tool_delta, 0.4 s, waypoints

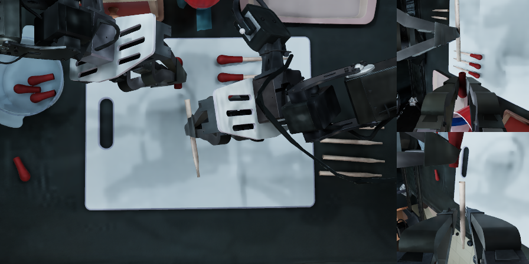R 8 559 42, -69 72 -10, 71 70 10, 5. L -21 559 108, 70 72 -3, -72 69 -7, 7. Camera 714, 2 100 7, 100 -2 0

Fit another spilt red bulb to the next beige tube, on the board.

R502492500501500500495 L497495499502500500493
